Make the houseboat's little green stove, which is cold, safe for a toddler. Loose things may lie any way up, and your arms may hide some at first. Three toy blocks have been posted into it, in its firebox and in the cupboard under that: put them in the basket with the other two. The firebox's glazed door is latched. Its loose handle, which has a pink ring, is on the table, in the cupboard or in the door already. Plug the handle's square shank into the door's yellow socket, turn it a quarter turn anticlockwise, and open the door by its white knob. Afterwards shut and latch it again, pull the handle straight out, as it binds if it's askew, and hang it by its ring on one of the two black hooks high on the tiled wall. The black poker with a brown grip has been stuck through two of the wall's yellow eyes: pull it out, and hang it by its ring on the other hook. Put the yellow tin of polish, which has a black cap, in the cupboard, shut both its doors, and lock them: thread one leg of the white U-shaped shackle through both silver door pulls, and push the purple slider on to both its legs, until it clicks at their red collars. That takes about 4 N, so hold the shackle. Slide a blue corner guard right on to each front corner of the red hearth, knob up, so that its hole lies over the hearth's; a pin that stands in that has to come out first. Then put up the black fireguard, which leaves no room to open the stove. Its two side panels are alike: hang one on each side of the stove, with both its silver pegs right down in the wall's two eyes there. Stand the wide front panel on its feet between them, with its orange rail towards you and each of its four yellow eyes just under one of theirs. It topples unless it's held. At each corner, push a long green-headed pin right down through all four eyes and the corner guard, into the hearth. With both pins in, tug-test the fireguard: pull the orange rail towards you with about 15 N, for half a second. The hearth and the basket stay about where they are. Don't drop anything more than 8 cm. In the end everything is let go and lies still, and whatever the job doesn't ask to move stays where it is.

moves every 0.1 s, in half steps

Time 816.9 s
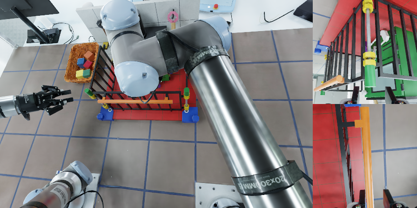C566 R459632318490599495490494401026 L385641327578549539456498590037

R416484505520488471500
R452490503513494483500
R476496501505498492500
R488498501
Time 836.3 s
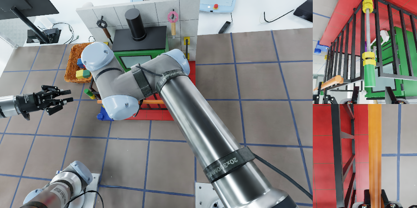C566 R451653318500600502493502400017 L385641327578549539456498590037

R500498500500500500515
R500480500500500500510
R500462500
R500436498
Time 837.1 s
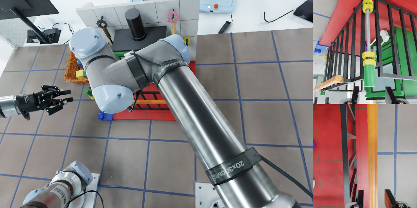C566 R451640318500600502493502400029 L385641327578549539456498590037

R500430496
R500458496
R500478496
R500490498
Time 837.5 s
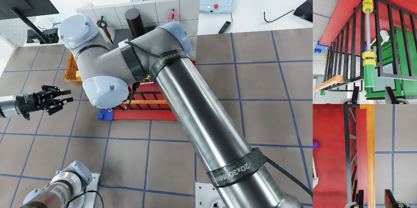C566 R451633318500600502493502400029 L385641327578549539456498590037

hold
R500504500
R500508500
R500508500
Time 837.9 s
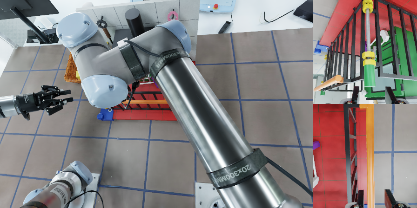C566 R451632317500600502493502400029 L385641327578549539456498590037

R500508500
R500506500
hold
hold
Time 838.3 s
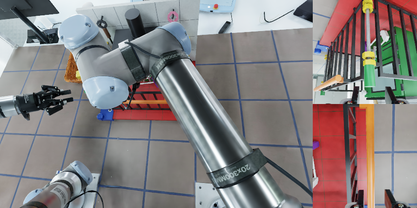C566 R451633317500600502493502400029 L385641327578549539456498590037

hold
hold
hold
hold
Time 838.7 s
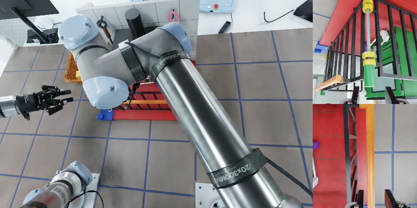C566 R451633317500600502493502400029 L385641327578549539456498590037

hold
hold
hold
hold
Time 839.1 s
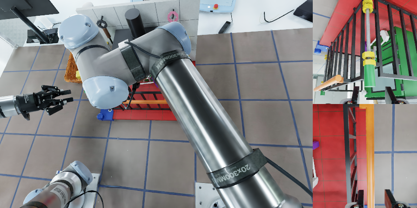C566 R451633317500600502493502400029 L385641327578549539456498590037

hold
hold
hold
hold
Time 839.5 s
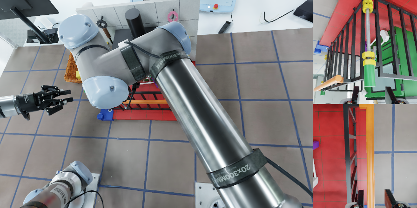C566 R451633317500600502493502400029 L385641327578549539456498590037

done
